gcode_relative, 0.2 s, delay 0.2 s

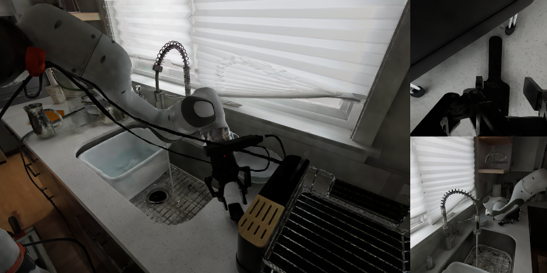R 492 -350 69, -30 -59 -75, -83 54 -10, 49. Camera 136 -553 543, 64 56 -52, 65 -76 -1

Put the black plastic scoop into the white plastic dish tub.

G91 G1 X-2.7 Y-5.9 Z-6.6 A0.0 B0.0 C0.0 S48.1
